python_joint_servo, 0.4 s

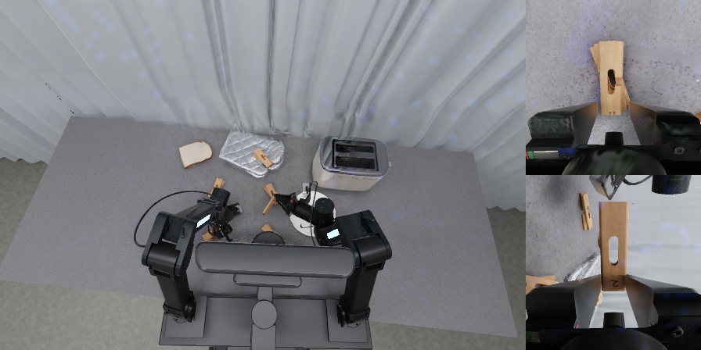R joints 14 119 34 68 -43 77, 370 -31 146, 50 84 -23, 12 20 97, 27. L joints -14 112 51 -28 0 41, 283 185 33, -1 0 -100, 82 58 0, 40. Camera 73 25 1054, 39 0 -92, 3 -100 1
right.servo_j([0.250, 2.073, 0.599, 1.182, -0.748, 1.342])
right.gripper.move(0.027)
left.servo_j([-0.247, 1.955, 0.897, -0.483, -0.008, 0.717])
left.gripper.move(0.040)

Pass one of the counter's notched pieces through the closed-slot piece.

right.gripper.move(0.015)
left.servo_j([-0.245, 1.967, 0.883, -0.450, -0.008, 0.722])
left.gripper.move(0.039)
